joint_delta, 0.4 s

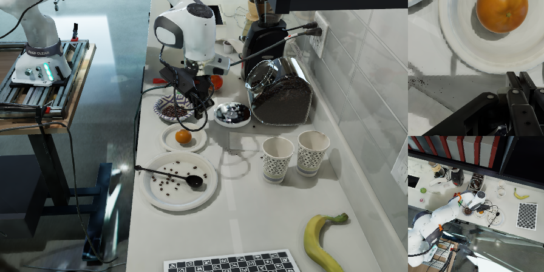R joints -33 39 -3 -92 4 129 -70, 559 -402 79, -1 2 -100, -53 85 3, 7. Camera 505 -1374 808, 6 76 -64, 100 -7 0

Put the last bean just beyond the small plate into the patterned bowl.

R538366496271493610536493
